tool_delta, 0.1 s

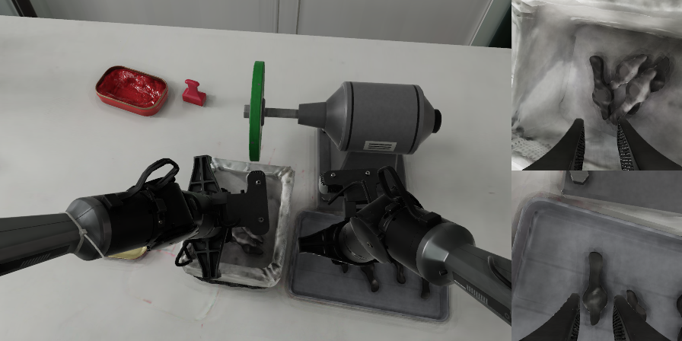R 138 673 286, -1 96 28, 100 -1 6, 23. L -48 647 322, 22 88 42, 9 41 -91, 23. Camera 724, 0 85 53, 100 0 0

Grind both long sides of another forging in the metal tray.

R514498519500500499501 L502497495500500500501
